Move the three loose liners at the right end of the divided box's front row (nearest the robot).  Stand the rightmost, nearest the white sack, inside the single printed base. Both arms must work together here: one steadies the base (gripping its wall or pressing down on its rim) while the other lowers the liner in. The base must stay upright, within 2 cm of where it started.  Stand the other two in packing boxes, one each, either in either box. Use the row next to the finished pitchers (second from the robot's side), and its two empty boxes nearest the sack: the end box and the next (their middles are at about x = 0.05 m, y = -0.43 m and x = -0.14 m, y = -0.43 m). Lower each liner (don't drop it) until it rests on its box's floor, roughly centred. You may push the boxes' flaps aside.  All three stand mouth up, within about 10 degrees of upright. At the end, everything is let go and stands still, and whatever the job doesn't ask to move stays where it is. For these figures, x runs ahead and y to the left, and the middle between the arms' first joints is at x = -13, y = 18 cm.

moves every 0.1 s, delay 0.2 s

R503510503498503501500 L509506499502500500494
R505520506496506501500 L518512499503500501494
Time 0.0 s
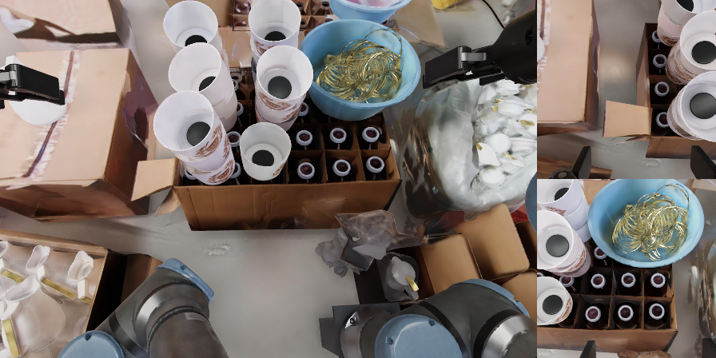C565 R570583332496588548600500508087 L413587323501588547600496505087

R511540513492513502500 L536523497506501501482
R515557519488518503500 L551533496509501502482
R520575524485524504492 L567544495512502502470
R524588528482528505492 L578552494514502502473
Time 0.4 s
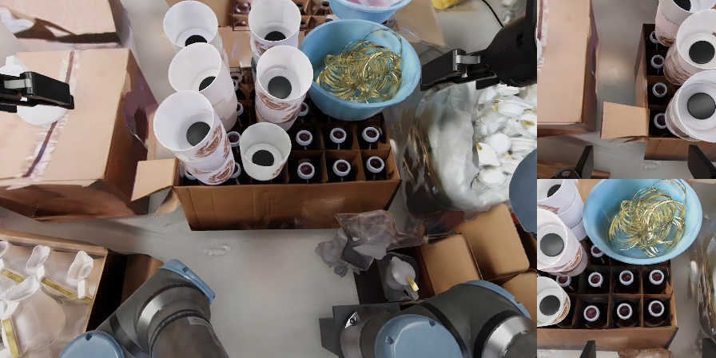C565 R571589334498589545600501502087 L418591323500587549600497505081

R526597530480531505489 L586557495516502502464
R527602531479533505489 L589561496516502503469
R526605530479534506491 L591563498517503502464
R525606529478534506493 L592565500518504502471
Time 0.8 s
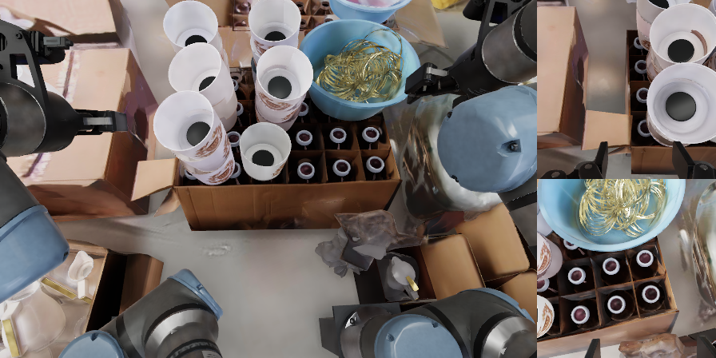C565 R577610341503595530598504478079 L437604322499581559600499503054

R522608527480532506493 L592566502520508500471
R520609525481531505493 L592567504521512498478
R516611523485525505500 L592568505522516497478
R514612521489520504500 L589567506522518497483
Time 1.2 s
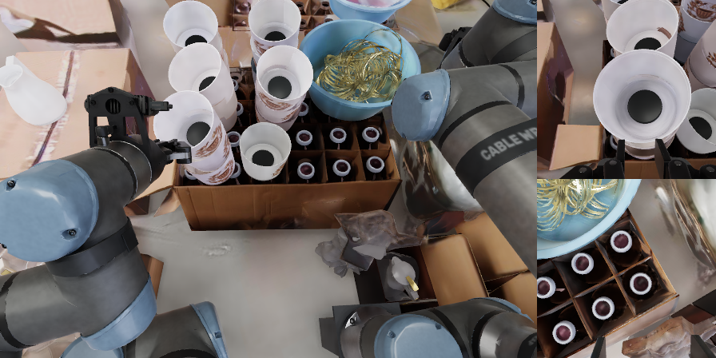C565 R583635348504599512588502452072 L459619323501571571600500498024

R509585515493513503500 L569553503517515497488
R507579512495510502500 L565550504516514498486
R504573510496508502500 L563550505516514498491
R503564508497507502500 L554544505514512498492
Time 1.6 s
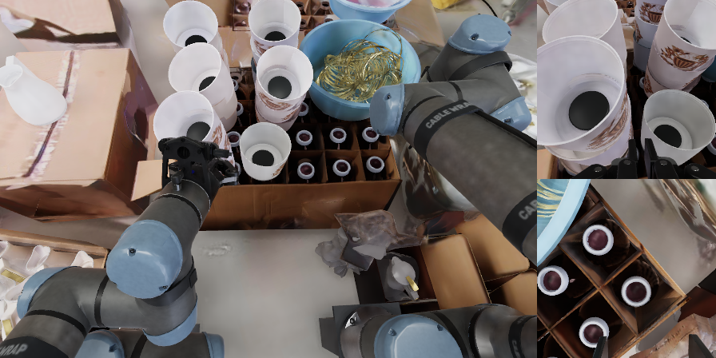C565 R586659353502600503579500439069 L477634325512559580599499486008

R501556507497506502500 L546538505512511498492
R501540504498504501500 L532527502509508499495
R500525502 L520517501505505499500
R500514501 L511509500503502500500
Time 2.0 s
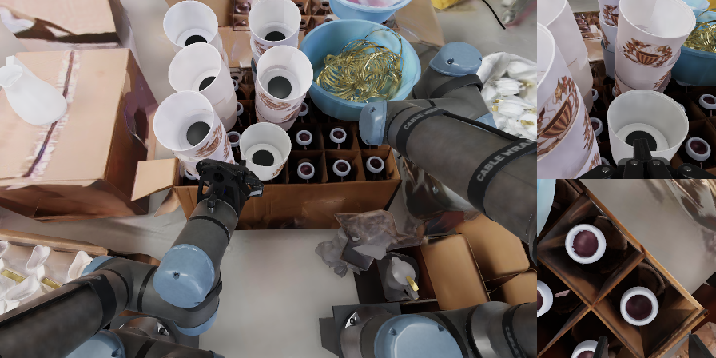C565 R586674355501600500575500434069 L490644327522549585597500475001

R500507501 L505505499
R500504500 L502502500
R500502500
hold
